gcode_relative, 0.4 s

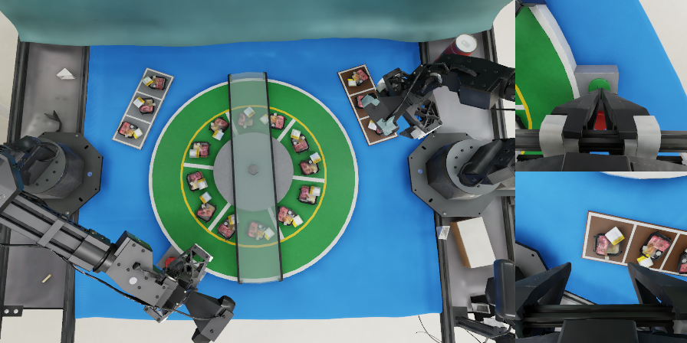R 124 -325 79, -1 -1 -100, 86 51 -2, 67. L -238 146 51, -2 0 -100, -80 60 1, 0. Camera -174 -7 795, 23 0 -97, 0 -100 0

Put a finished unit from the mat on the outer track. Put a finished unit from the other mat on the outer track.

T2 G91 G1 X29.7 Y7.9 Z33.5 A0.2 B0.0 C2.0 S40.0
